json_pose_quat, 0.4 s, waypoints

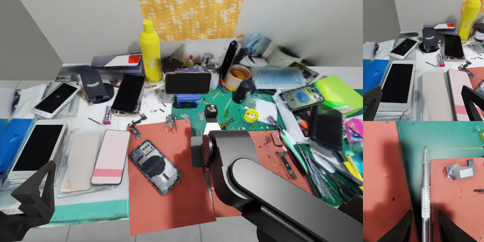R 504 -105 18, 28 0 -96, 0 -100 0, 32. L 441 242 148, 94 2 -35, 2 -100 0, 99. Camera 364 -4 422, 52 -9 -85, -6 -100 7
{"right": {"position": [0.504, -0.105, 0.018], "rotation": [0.001, 0.990, -0.002, 0.140], "gripper": 0.032}, "left": {"position": [0.441, 0.242, 0.148], "rotation": [0.008, -0.820, -0.009, -0.572], "gripper": 0.099}}

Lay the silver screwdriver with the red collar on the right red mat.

{"right": {"gripper": 0.020}}
